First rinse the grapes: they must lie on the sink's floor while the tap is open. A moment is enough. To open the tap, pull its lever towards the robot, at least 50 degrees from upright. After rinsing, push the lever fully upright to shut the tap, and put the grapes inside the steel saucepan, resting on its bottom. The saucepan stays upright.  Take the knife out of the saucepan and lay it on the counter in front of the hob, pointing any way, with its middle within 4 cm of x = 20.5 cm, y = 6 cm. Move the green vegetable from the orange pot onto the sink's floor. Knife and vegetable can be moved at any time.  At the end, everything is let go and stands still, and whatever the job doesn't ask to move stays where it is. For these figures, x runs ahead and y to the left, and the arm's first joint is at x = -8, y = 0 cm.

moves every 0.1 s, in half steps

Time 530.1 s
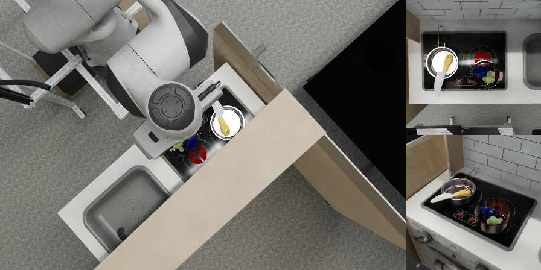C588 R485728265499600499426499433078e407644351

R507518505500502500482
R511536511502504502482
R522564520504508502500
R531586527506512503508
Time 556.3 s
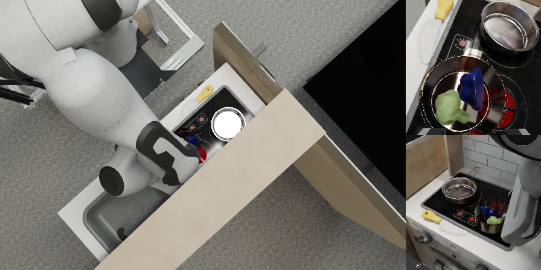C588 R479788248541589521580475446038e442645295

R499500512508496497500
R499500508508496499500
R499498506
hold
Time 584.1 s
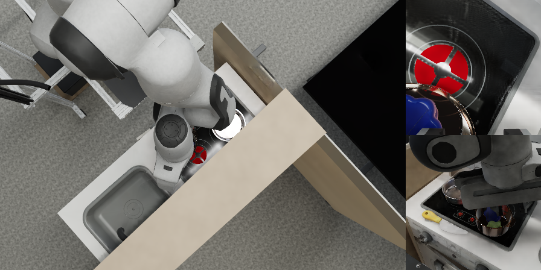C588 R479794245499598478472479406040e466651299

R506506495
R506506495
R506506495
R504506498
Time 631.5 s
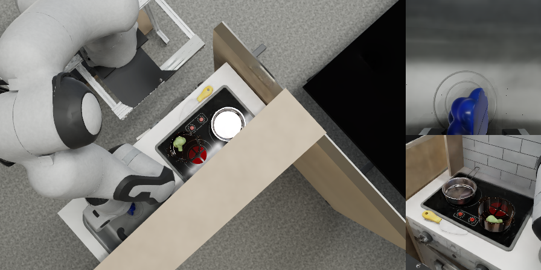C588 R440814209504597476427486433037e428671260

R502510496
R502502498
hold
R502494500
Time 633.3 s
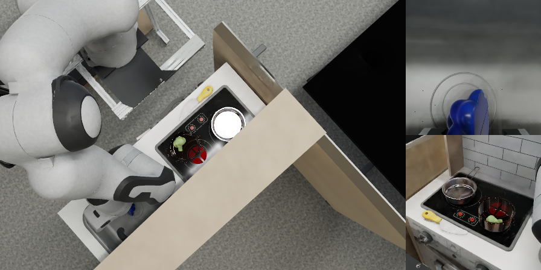C588 R440815208504597475427486433037e428672260

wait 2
R498482504
R497462510
R491440515
R488422519
R480400522
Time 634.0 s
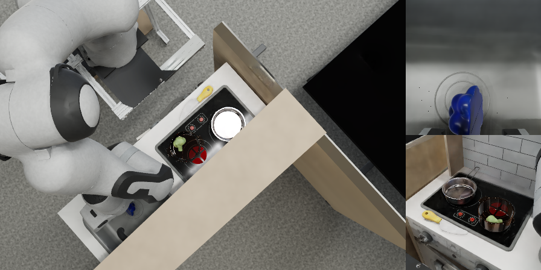C588 R439808209504597474427485433037e429666265

R472382525
R469386515507506493517
R475394507509510487517
R486422497514520477509
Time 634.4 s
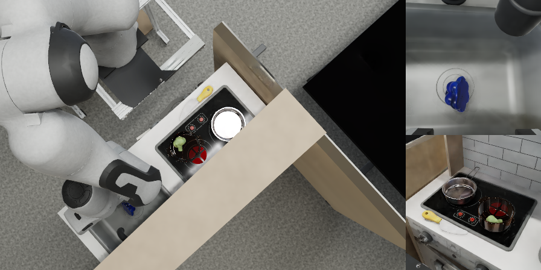C588 R434793210506597477425489435055e430654277

R493446495515526468500
R497468492519532464500
R498480484520534460500
R499482472520534458500
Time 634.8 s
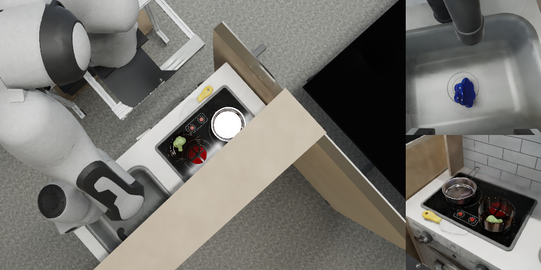C588 R432788210519597484415508447053e428649284

R500482464518534458500
R502482460518534458500
R504482459516534458500
R504484459514532462500
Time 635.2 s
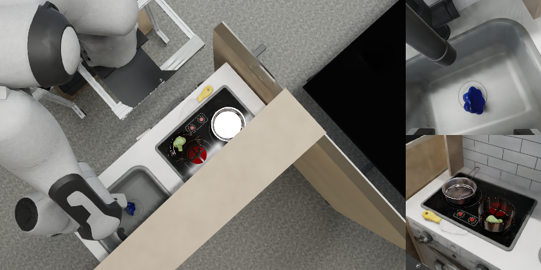C588 R431785207535593489411529464053e425649284

R502488462513530465500
R502492464513526469500
R503496466511522471500
R503502466510518475500
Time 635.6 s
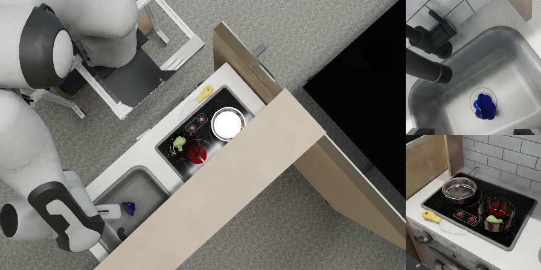C588 R431782205546588490412543477053e422649285

R503504466508516477500
R503506468506514479500
R503506470506514481500
R503506470504512483500
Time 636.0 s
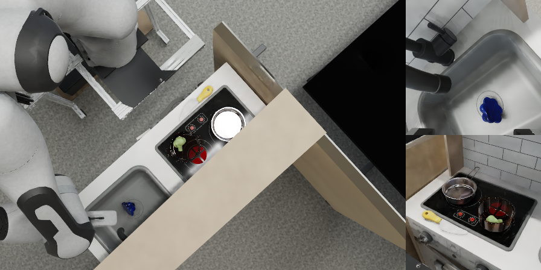C588 R431781203551585490415550485053e421650284

R503506470504512483500
R503506470504512483500
R501506472504512483500
R501506472504510483500
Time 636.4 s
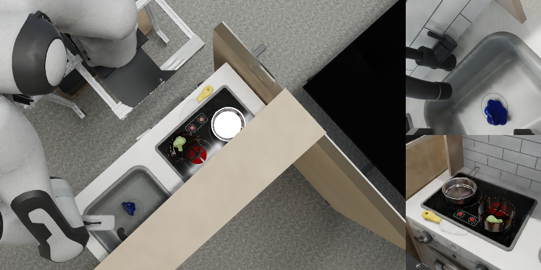C588 R430780202555583490416554490053e420650283

R501506472502510484500
R501506470502512484500
R501506470504512481500
R501504470504512481500
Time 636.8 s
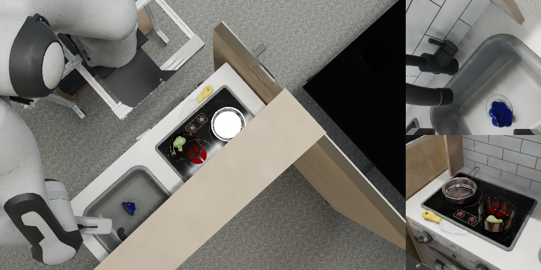C588 R430780201559580489419559496053e419651283

R499504468504514480500
R499504466506516479500
R499502466506516477500
R498502464508518475500
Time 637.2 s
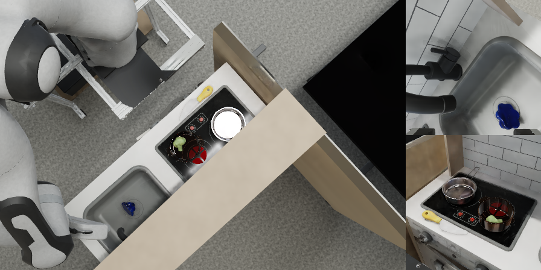C588 R430779199564576488424565503053e417652282

R498502462507520473500
R498502462509522471500
R500502460509524469500
R500502460511526467500
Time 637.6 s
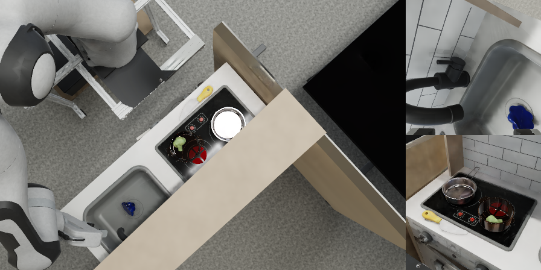C588 R430777197571569485433572515053e415653281

R500502458513528465500
R502504456514530460500
R502504456516534458500
R511510445514532460500
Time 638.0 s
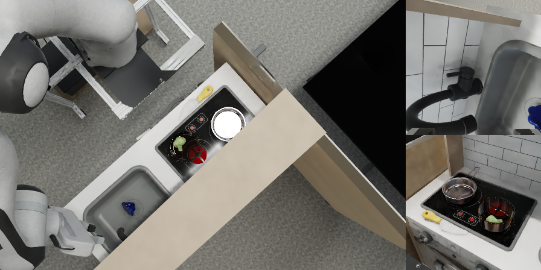C588 R430776195578558479448580530053e412655279

R520514436511528465500
R544530433506518475500
R564544433502512484500
R561544444501506488500
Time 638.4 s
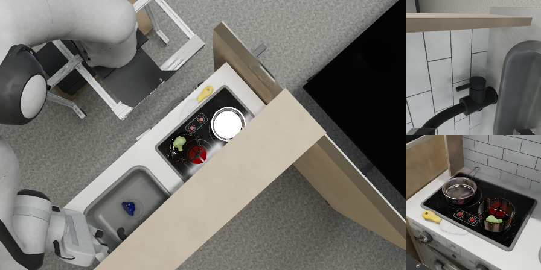C588 R435778189583550475460584538053e410659274

R565552447499504494500
R565558447498506498500
R567556447496506498500
R565552449496506500500
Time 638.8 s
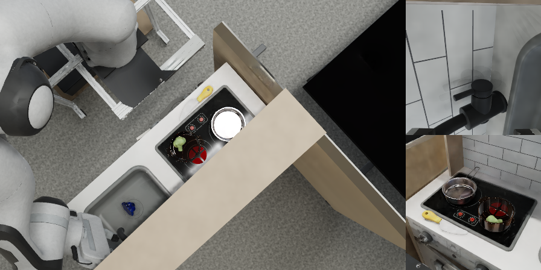C588 R446784185584549475463584539053e411664269

R548542457494504501500
R538538460494504501500
R530534461494504501500
R526532463494504501500
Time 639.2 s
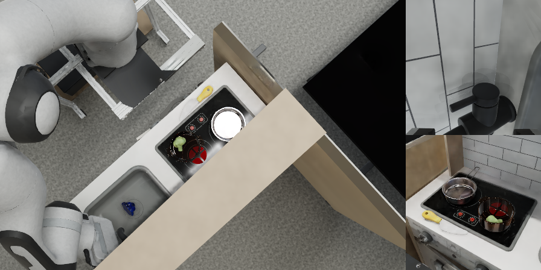C588 R450786184584549476462584540053e413666266

R525532465494504501500
R525532467494504501500
R523530470494506501500
R523530470492506501500
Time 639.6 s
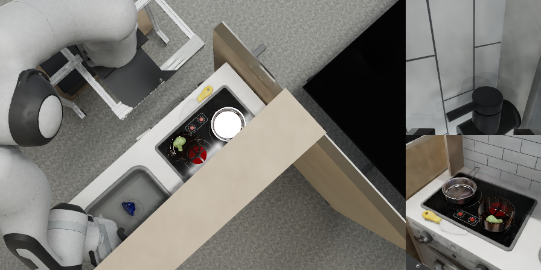C588 R453788182584549476463584540053e413668265

R521530470492504501500
R521530470494504503500
R517528472494504503500
R513524473494504503500
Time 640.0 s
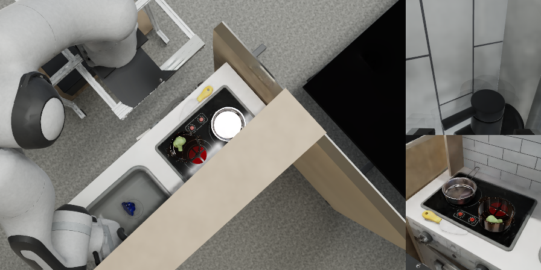C588 R455790182584549476462584539053e414669264

R510520475494504501500
R508520475494504501500
R506518475494506501500
R506518477494506501500
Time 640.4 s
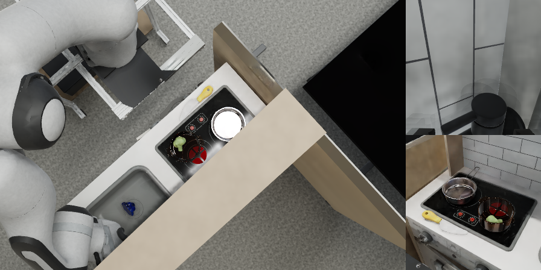C588 R455790181583549475463584539053e414670263

R506518481494504501500
R505514487
R503508492
R502502496
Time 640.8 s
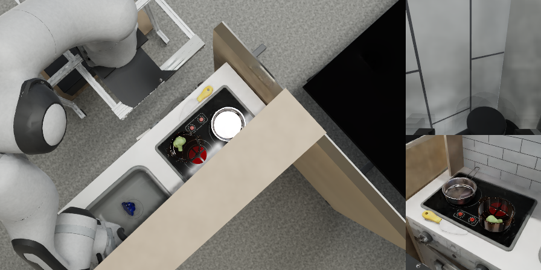C588 R456793179583548472463585538053e414672262

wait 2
R498496502
R498496502
R498496502
R498496502
R498496502
R498496502
R498496502
R498496502
R498496502
R498496502
R498496502
R498498502
R498498504
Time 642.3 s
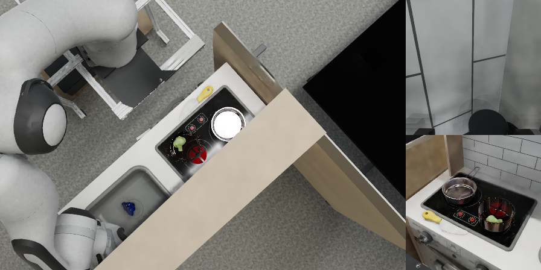C588 R456792178583548472463585537053e414672261

R498500504
R500500504
R499500508504498500500
R497498510
R493498513506498497496
R489496515508498495500
R486498518508498495493
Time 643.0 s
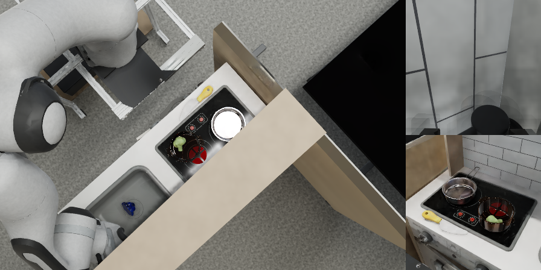C588 R456791179583548472463585538047e414671262

R484504520510496495500
R484504520509496493492
R484508522511494493500
R484512520511494493492
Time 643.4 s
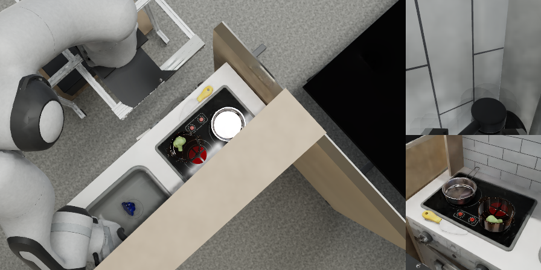C588 R454790180584548474465584540036e413670263

R484518522513494493500
R488516517511496493490
R491518515511496493500
R495516513511494491491
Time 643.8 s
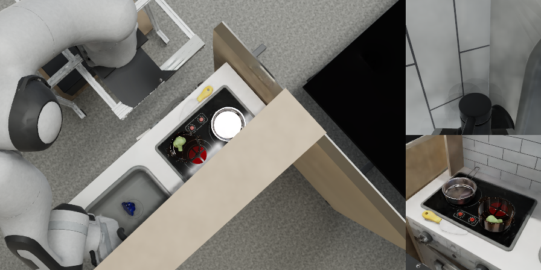C588 R452792182584548476465583544023e412670263

R495518511511494491500
R497516508509494491493
R499514506507494491500
R500514504505494491500
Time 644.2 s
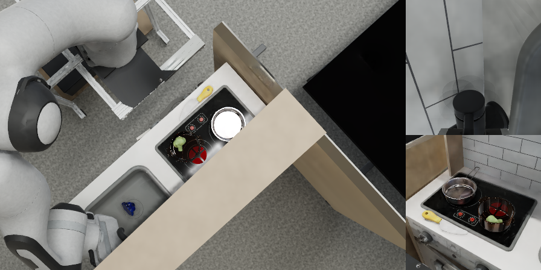C588 R452792183585548477466582546015e412671263

R502512502503494492500
R502512502503494494500
R502512502503494494500
R500512498503496494500
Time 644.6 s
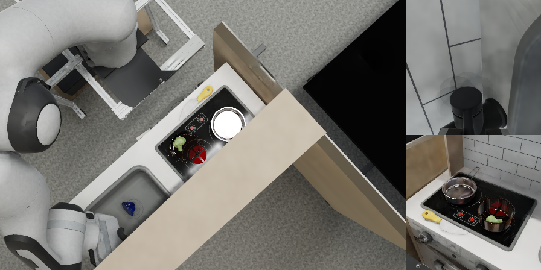C588 R452793184586547479466582546015e411671263

R500510496
R499506494
R501504494
R502500496
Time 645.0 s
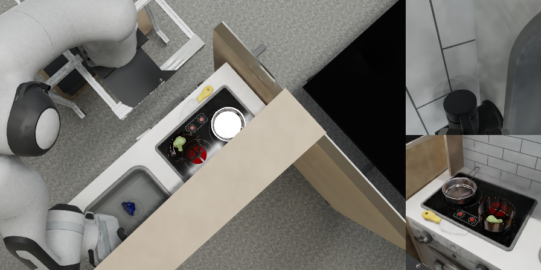C588 R452794184587545480468583546015e410673261

R502496498
R502496500
R502496500
R502496500
R502496500
R502496502
R502496502
R502496502
R500496502
R500496502
R498496500
R498496500
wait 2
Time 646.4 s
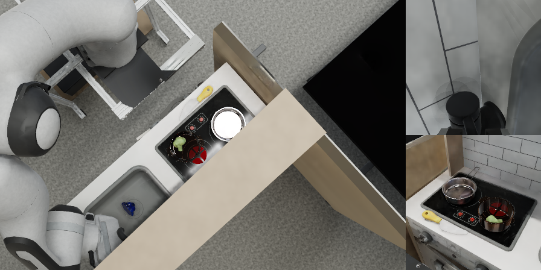C588 R452794183587545480468583546015e411673261

hold
hold
R500502504
R500502504
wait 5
R501492494498502500500
R503486490498502498500
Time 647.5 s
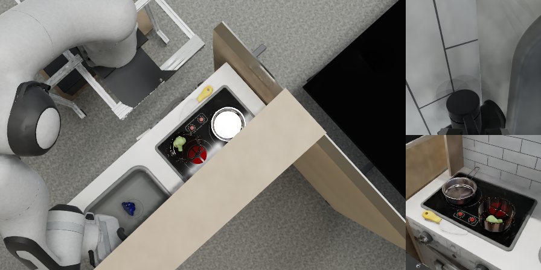C588 R452793183587545480468583546015e411673262

R505482485496502496500
R508478483495504494500
R510476483493504491500
R512474483491506489500
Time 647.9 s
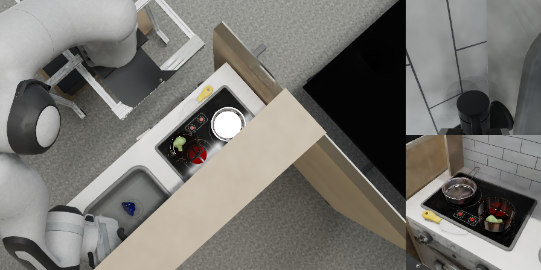C588 R452791182587544479469583545015e411672262

R512476483491506487500
R512476483488504485500
R512478483488504483500
R512478483488504483500
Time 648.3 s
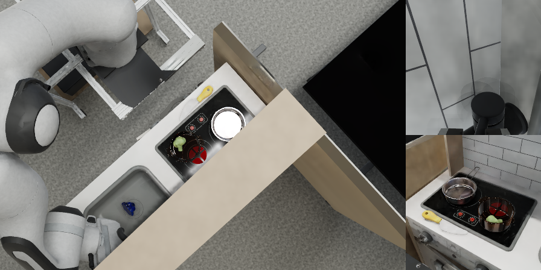C588 R454789181588541476472585544015e411672262

R514480481488504485500
R516482478488504485500
R518484478488502485500
R518486476488502485500
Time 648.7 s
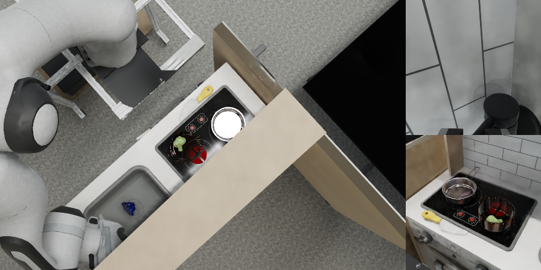C588 R455787179589538474475587542015e410672263

R516490478491502487500
R512494481493502489500
R510496483493500489500
R508496483493500491500
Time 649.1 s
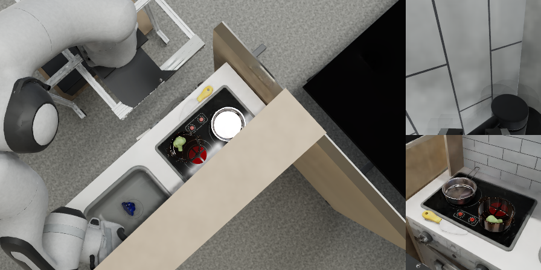C588 R456787179589537474475588541015e410672263

R506498483493500491500
R507498485493500491500
R505500485495502490500
R503504490497502492500
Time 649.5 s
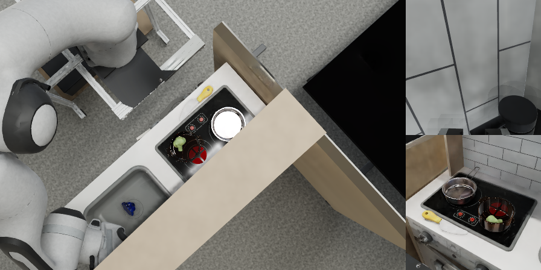C588 R456786178590534473478589540015e410672262

R503504490
R503504490
R503504492
R505504493
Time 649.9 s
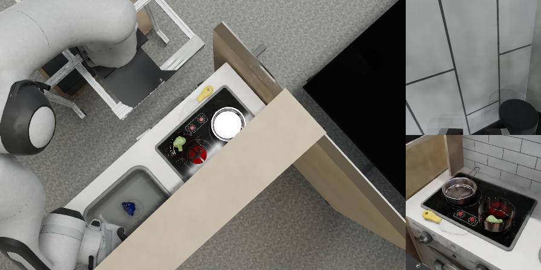C588 R456786177590532472480590539015e409673262

R506502495
R506502495
R506502495
R494498501
R483494508
R469488515499498510500
R456486526498498522500
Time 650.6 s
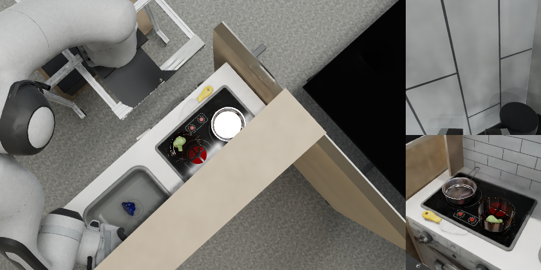C588 R455786177590532471480590538015e408673262

R442478540499496532500
R429472553500496542500
R418462564502496536500
R413454571503498528500
